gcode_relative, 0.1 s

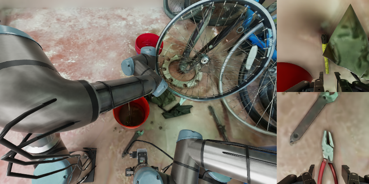R -20 -19 59, 0 1 -100, -2 -100 -1, 56. L 346 -92 51, -49 -5 -87, 10 -100 0, 24. Camera 63 11 743, 44 -6 -89, -6 -100 3

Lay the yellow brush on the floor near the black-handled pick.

T1 G91 G1 X0.0 Y0.0 Z0.0 A0.0 B0.0 C0.0 S55.7
T2 G91 G1 X-2.3 Y0.0 Z-4.7
